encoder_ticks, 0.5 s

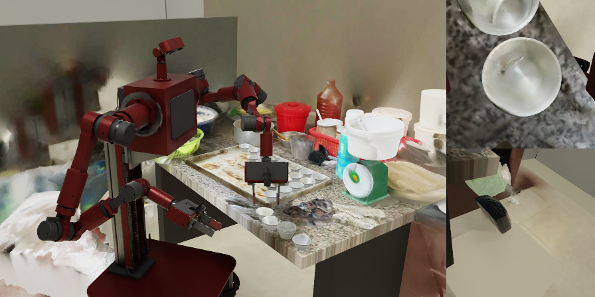R joints 81 -63 -75 -135 21 59 -7, 395 -439 79, 93 -3 -36, 9 -95 31, 92. L joints -19 122 40 -43 -144 52 11, 502 -180 76, 11 -34 -93, -94 -34 1, 81. Camera 850 -1618 820, -32 88 -34, 94 34 0
2965,1327,1194,510,2292,2718,1970,92,1834,3433,2498,1554,408,2635,2175,81

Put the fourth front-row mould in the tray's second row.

2965,1327,1194,510,2292,2718,1970,92,1878,3438,2529,1550,421,2595,2174,81
